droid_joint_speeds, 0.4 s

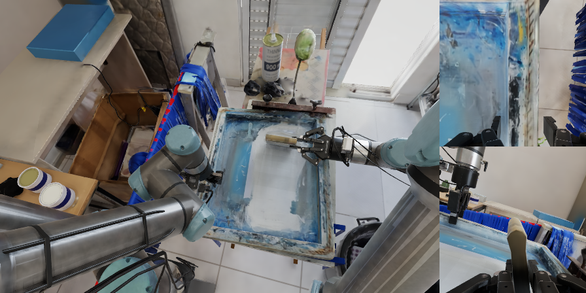R joints 72 -57 115 -88 -15 9, 524 -38 74, 8 99 -13, 94 -3 34, 23. L joints 58 -96 148 -145 -88 -37, 340 236 29, 7 1 -100, -8 100 0, 57. Camera 58 16 775, 49 24 -84, 25 -96 -13

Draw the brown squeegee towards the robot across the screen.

[-0.03, -0.06, 0.11, 0.00, -0.03, -0.06, 1.00, 0.00, 0.00, 0.00, 0.00, 0.00, 0.00, 0.36]
